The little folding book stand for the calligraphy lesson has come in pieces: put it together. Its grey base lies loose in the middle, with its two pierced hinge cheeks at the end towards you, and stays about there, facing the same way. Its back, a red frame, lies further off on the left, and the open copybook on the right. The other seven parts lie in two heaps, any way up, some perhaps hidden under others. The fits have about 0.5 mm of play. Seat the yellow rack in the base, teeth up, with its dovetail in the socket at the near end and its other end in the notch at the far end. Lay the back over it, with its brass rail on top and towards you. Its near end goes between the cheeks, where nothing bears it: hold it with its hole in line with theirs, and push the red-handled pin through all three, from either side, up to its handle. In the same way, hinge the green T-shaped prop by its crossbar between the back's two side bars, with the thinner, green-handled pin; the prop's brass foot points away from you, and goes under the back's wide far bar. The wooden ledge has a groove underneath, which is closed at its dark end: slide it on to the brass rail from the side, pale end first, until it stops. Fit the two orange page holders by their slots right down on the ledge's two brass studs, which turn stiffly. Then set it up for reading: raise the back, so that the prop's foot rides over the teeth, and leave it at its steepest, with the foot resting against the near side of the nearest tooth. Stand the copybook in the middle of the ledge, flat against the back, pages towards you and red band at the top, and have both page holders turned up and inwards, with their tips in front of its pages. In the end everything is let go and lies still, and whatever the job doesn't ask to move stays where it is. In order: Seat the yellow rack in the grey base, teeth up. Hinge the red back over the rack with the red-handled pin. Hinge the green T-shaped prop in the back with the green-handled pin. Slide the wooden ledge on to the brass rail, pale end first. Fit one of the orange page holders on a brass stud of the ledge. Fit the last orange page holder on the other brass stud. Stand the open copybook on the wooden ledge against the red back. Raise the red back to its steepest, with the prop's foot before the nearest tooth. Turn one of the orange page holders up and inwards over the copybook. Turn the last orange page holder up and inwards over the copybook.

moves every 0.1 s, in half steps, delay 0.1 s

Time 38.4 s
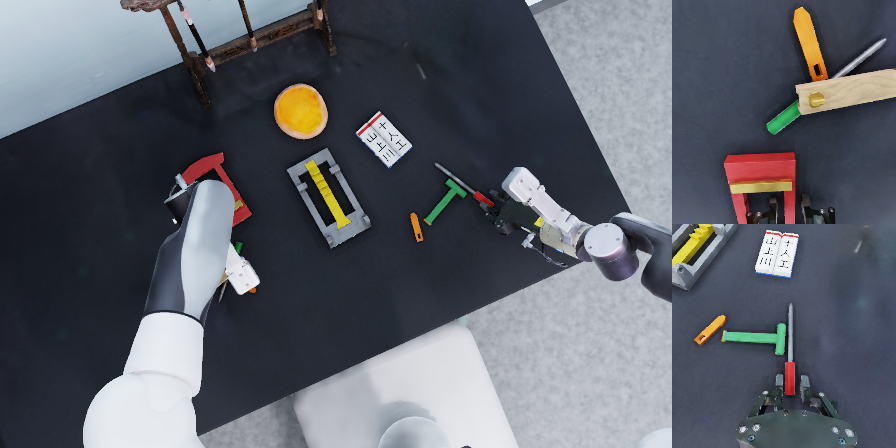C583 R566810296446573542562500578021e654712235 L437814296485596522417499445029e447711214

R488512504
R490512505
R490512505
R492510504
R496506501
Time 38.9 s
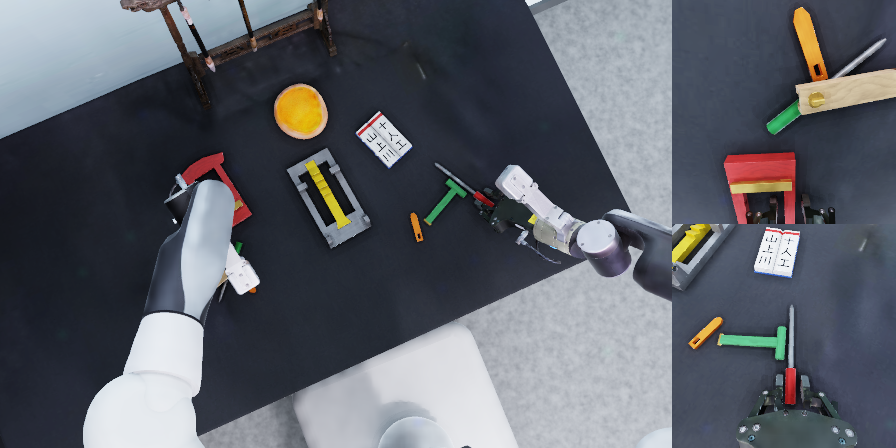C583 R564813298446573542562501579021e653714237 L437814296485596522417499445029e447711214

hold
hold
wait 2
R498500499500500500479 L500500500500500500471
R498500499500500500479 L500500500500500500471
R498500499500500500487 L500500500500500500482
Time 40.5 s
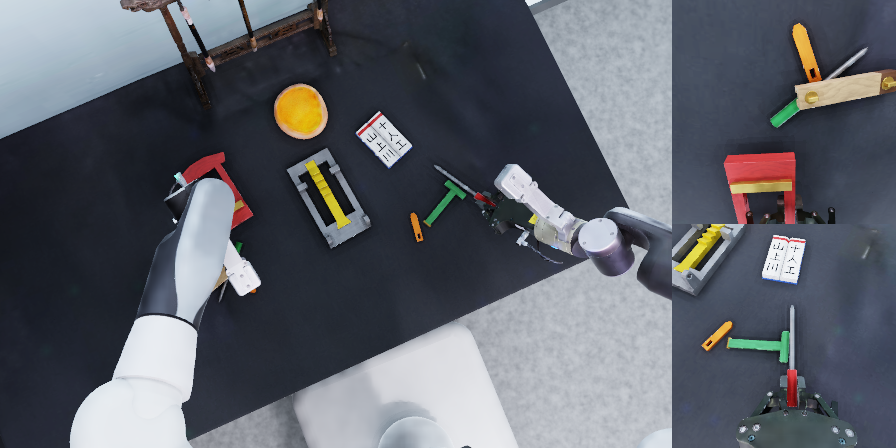C583 R563806297445573539559501581012e654712236 L439806295485597521417499445012e444707213

R487476514502476501490 L568474498
R484484516504478501490 L568478498501504496490
R481492512504478501490 L570484499
R481496512502478501490 L574486500503504497490
R488496511502486501490 L552490501
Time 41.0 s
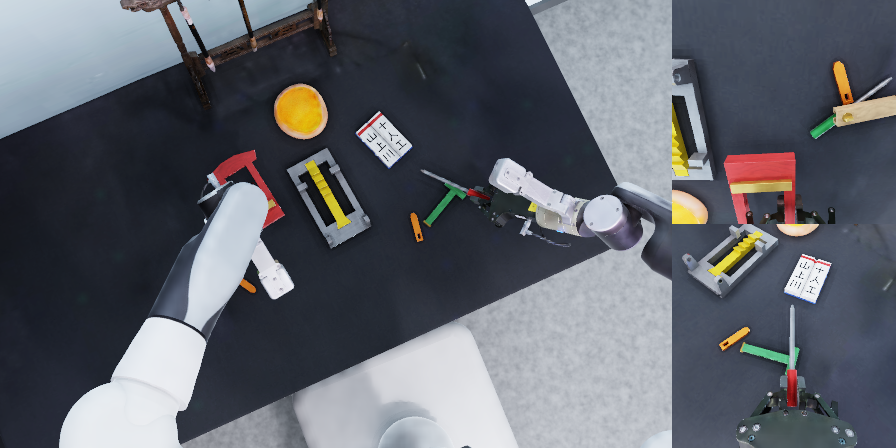C583 R559803298437573527541501591012e652711237 L455801295488597523416502447012e443702212

R488494511502486501490 L549490500
R485496507502480501490 L562490498503502499490
R481496512502476501490 L581488498503504497490
R488496511502484501490 L551490499
R488496511502486501490 L551490500501502498490e509508505
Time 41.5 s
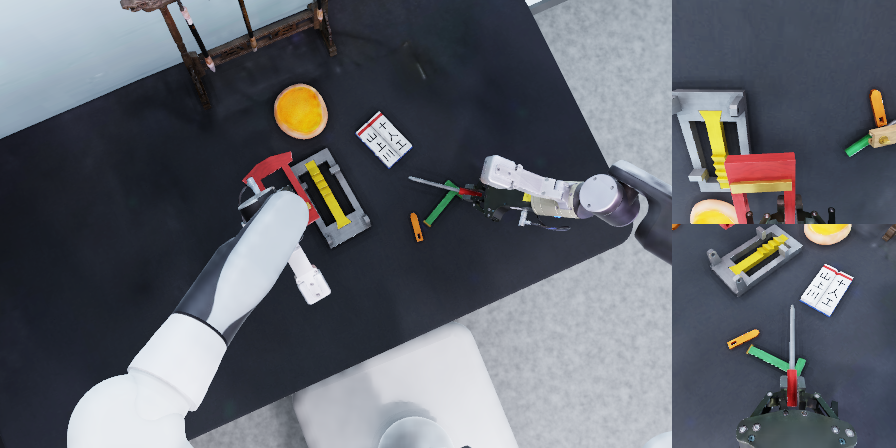C583 R555803299433572517525501597012e649713241 L470800294490596525415504448012e446702214

R487498508502480501490 L559488499501502496490e512508508
R482498511501476503490 L582492496502504494490
R488496511502486501490 L552494497
R486498510502482501490 L547516499
R480498508502472501490 L549536500501502498490
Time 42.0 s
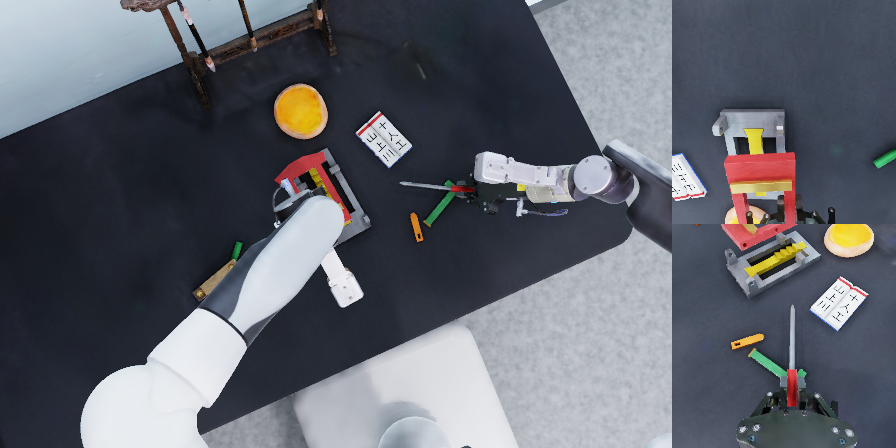C583 R552803300430571506509501600012e644714246 L484798294492596526414507450012e449703216

R482498511502478501490 L546534497
R479496512502476501490 L518514498
R477498511502468501490
R470496515502464501490
R470498515502464501490
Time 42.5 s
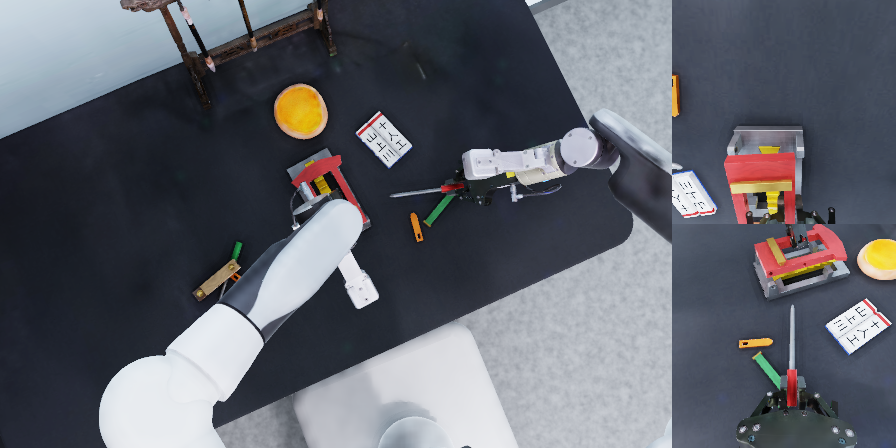C583 R548803300430571490486501599012e636717252 L490803293493596526413507451012e453706218

R470498515502464501490e423524533
R470500513502464501490e413526531
R470506507501476503490
R476512502502488501490
R485512499500492500490
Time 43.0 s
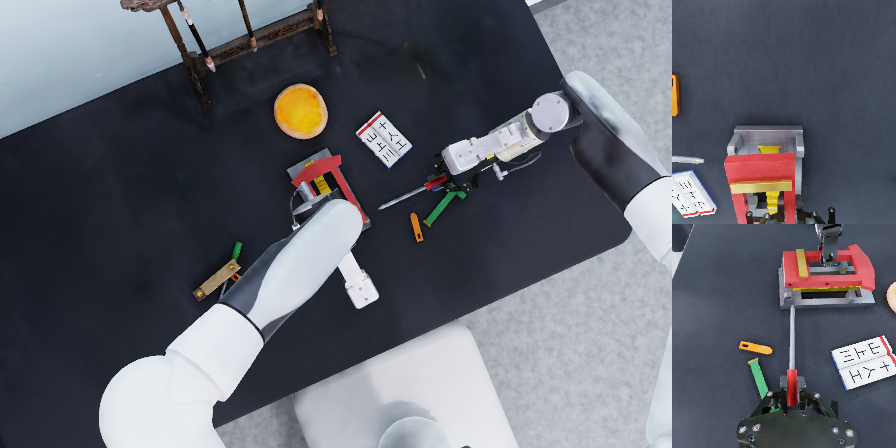C583 R540803302436570469457500590012e617722260 L490803293493596526413507451012e453706218

R490510499500492500490
R490510499500494500490
R491510497500494500490
R489510496500494500490
R492506499e478494507
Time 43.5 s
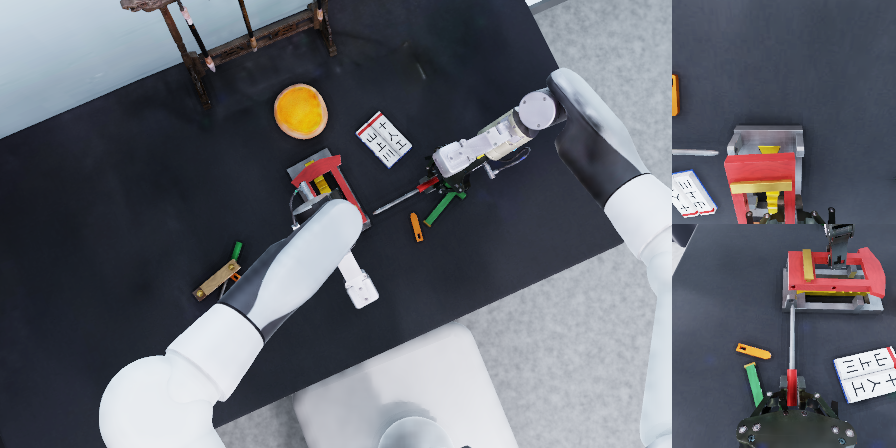C583 R537806302437570466452500587012e611724261 L490803293493596526413507451012e453706218

Re487490506
R504500506
R501496504
R501496504
R501496504
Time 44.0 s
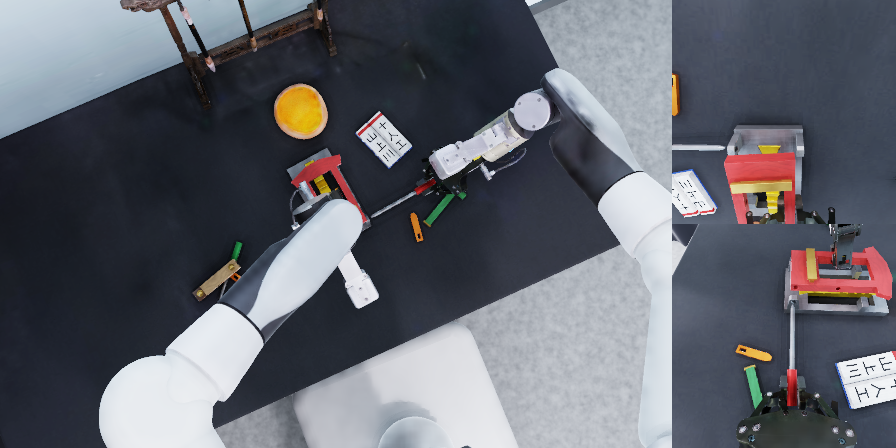C583 R536807301438570465450500587012e609724262 L490803293493596526413507451012e453706218

R501498503
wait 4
R498500499 L500518500
R494500498 L501532498
R495500496 L503532492
R491500495 L504518495
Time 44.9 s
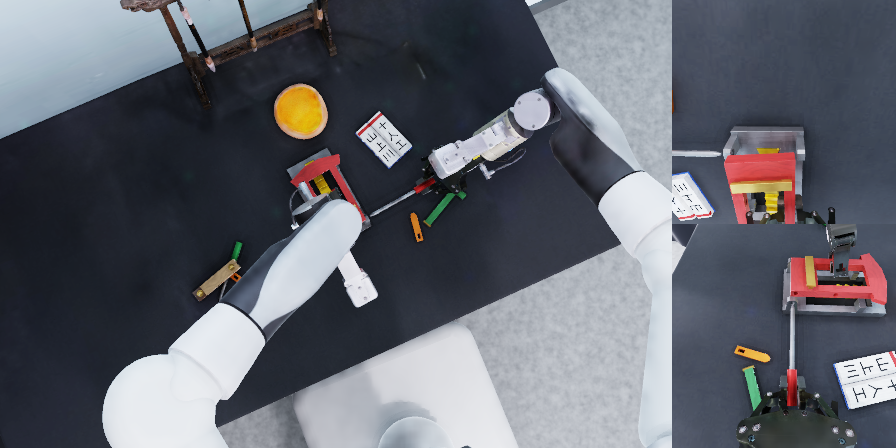C583 R536806301438570465451500587012e609723262 L490805294493596527413508450012e453707219

R489500494 L504510495
R488500492 L504508495
R484500490 L502506494
R486498491e494486506 L502506494
R484498490e494486506 L502506494
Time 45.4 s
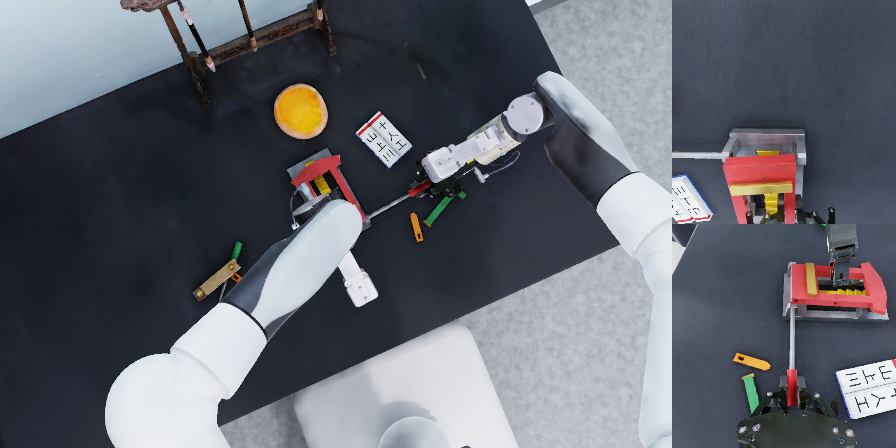C583 R533807299438570465451500587012e609723262 L490806294493596527414508450012e454708219

R489496496 L502506494
R486498493 L502506494
R484498492 L502504494
R486498493 L502504494
R493498496 L502504494
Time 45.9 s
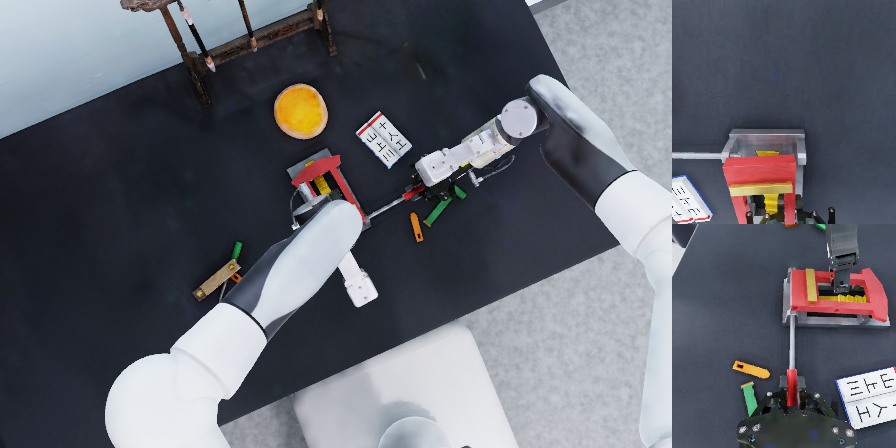C583 R531806298438570465451500587012e608721263 L490806294493596527414508450012e454708219

R494498498 L502504494
R496498499 L502504494
R496498499 L502504494
R496498499 L501504496
L501504496
L501504496
L501504496
L501504496
L501504496
L501504496
L501504496
L501504496
R491500495 L501504496
R484500490 L501504496
R480500489 L501504496
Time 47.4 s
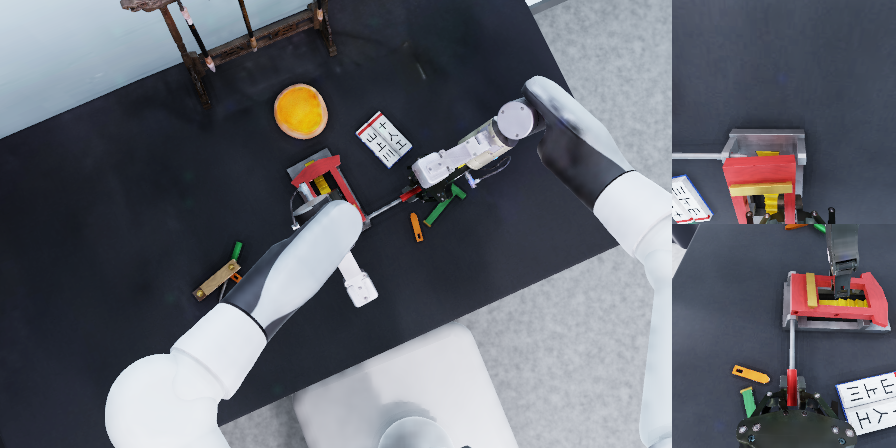C583 R529806297438570465451500587012e608721263 L490806294493596527414508450012e454708219

R482502490 L501504496
R482502490 L501504496
R482502490 L501504496
R482504490 L501504496
R482504490 L501504496
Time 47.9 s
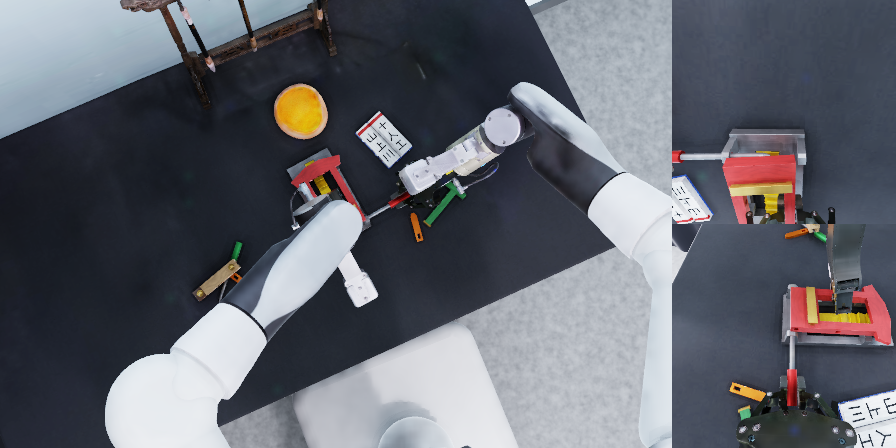C583 R524806294438570465451500587012e607721263 L490806294493596527414508450012e454708219

R484504490 L501504496
R484504490 L501504496
R482504490500498500490 L501504496
R482502490 L501504496
R484502490 L501504496
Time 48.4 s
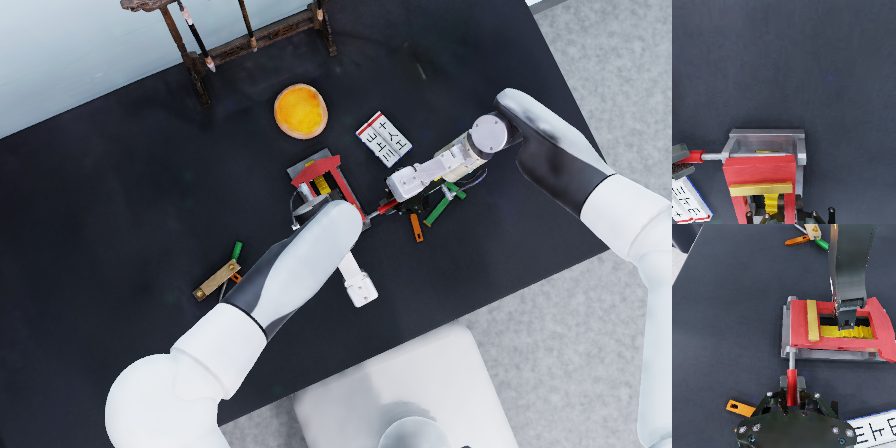C583 R519806292438570464450500587012e606721263 L490806294493596527414508450012e454708219

R486504491 L501504496
R490502492 L503504497
R487502489 L501504496
R481502487 L503504497
R481502487 L503504497
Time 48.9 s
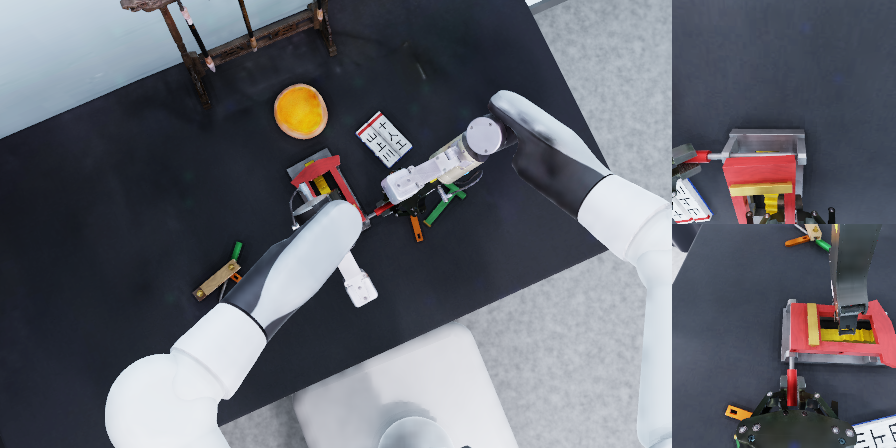C583 R518806291439571465450500587012e605720263 L490806294493596527413508450012e454708219

R477502486 L504504495
R474502483 L504504495
R474502483 L506504496
R480500485 L506506496
R482500485 L506506496
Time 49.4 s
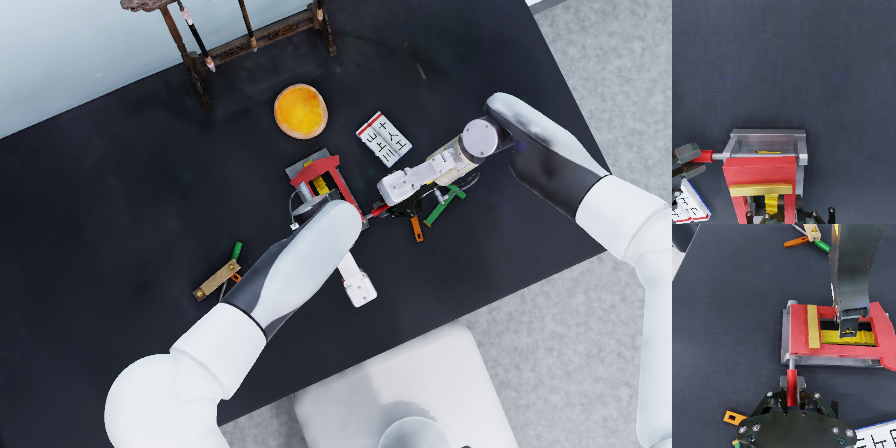C583 R517806291439571465451500587012e605720263 L489806294493596527414507450012e454708219

R484500486 L506506496
R483500488 L506506496
R483500488 L506506496
R483500488 L506506496
R483500488 L508506496
R483500488 L508506496
R483500488 L506506496
R485500488 L506506496
R485500488 L506506496
R485500488 L508506496
R485500488 L508506496
R485496488 L506504496
R485494488 L506502496
R485496488 L506504494
R484498490 L509506492
R486500491 L508508494
R487502489 L508510496
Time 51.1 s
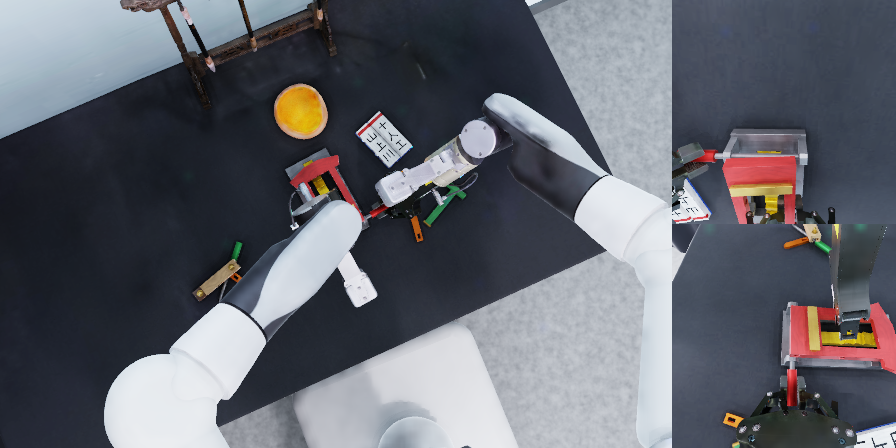C583 R516806290439571465451500587012e605720264 L489806294492596527414507450012e453708219

R487500487 L505508498
R488498485 L504506499
R487498487 L505506498
R489500490 L508506494
R491500490 L508506494
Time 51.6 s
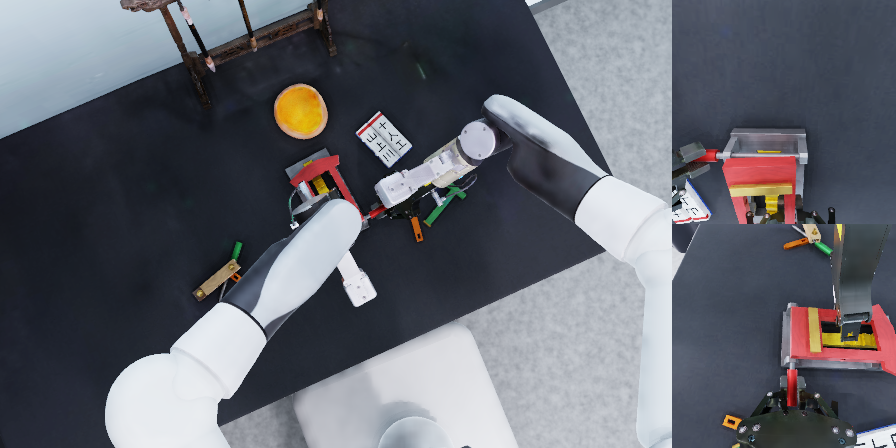C583 R516806290438571465451500587012e605720263 L489806294493596527413507451012e454708219

R491500490 L506506494
R491500490 L506506494
R491500490 L506506494
R491500490 L506506494
R491500490 L506506494
R491500490 L506506494
R491500490 L506506494
R490500492 L506506494
R491500490 L506506494
R491500490 L506506494
R491500490 L506506494
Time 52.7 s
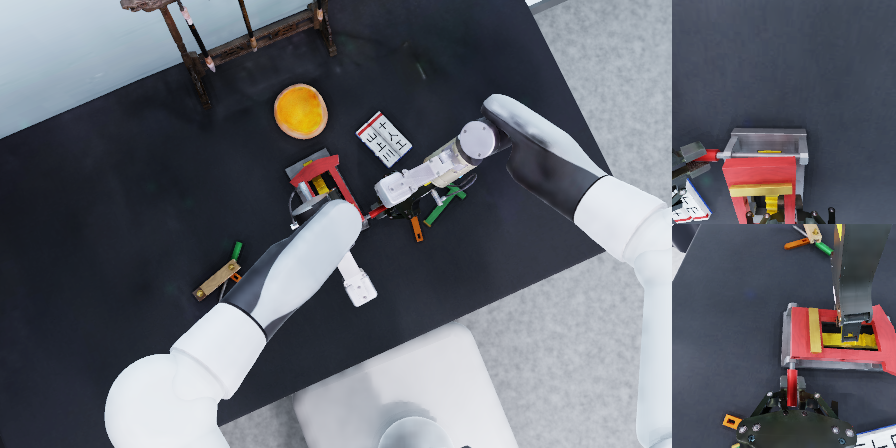C583 R516806290439571465450500587012e604721264 L489806294493596527414507450012e454708219

R491500490 L506506494
R491496490 L506504494
R490492492 L506500494
R489496494 L509504492
R489498496 L510506491
R489502494 L508508494
R492504493 L508510496
R492500491 L507508498
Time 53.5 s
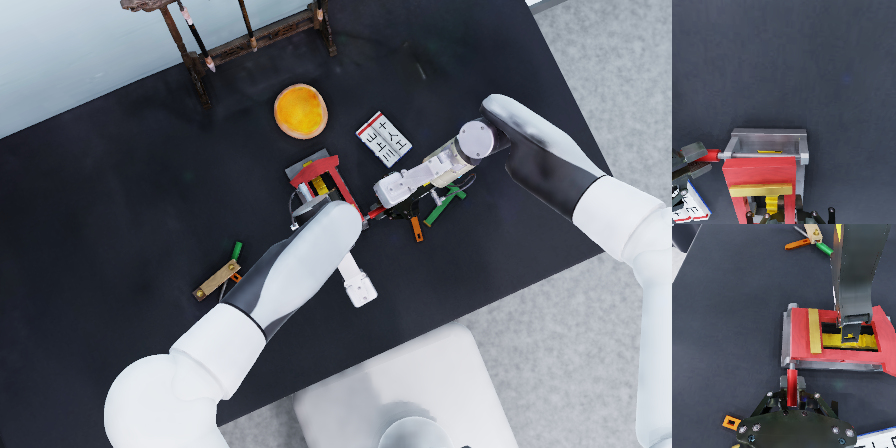C583 R515806290439571464450500587012e604721264 L489806294492596527414507450012e453708219

R494496487 L506506500
R494498492 L505506498
R497500497 L506506494
R497500497 L506506494
R497500497 L506506494
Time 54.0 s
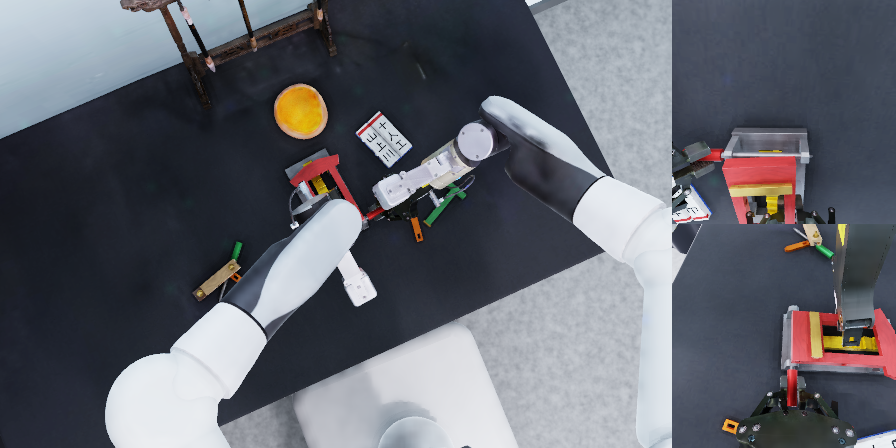C583 R515806289438570465450500587012e604721264 L489806294493596527414507450012e454708219

R497500497 L506506494
R497500497 L506506494
R497500497 L506506494
R497500497 L506506494
R497500497 L506506494
L506506494
L506506494
L506506494
L506506494
L506506494
L506506494
R495500496 L506506494
R491500495 L506506494
R493500496 L506506494
R495500496 L506506494
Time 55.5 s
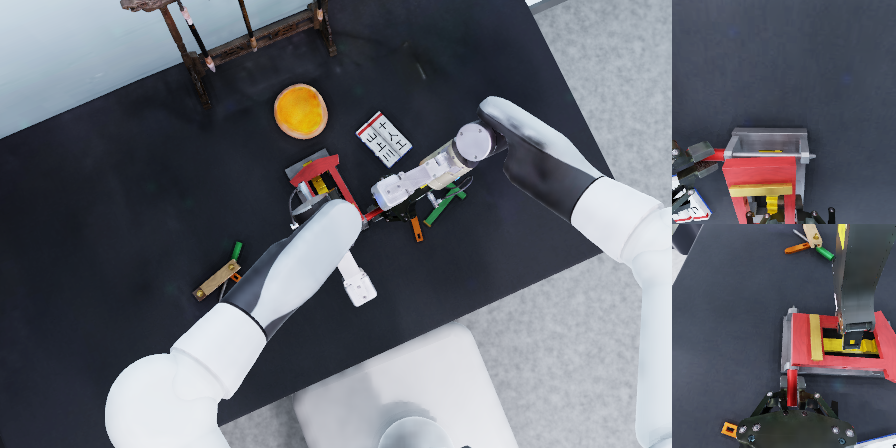C583 R514806289438570464450500587012e604721264 L489806294493596527414507450012e454708219

L506506494
L506506494
L506506494
L506506494
L506506494
L506506494
L506506494
L506506494
L506506494
L506506494
L506506494
L503502497
L499496502500500500490
L496498499
L491498497
R505500504 L493500496
R514500509 L495500496
R521500513 L494500498
R526500517 L494500498
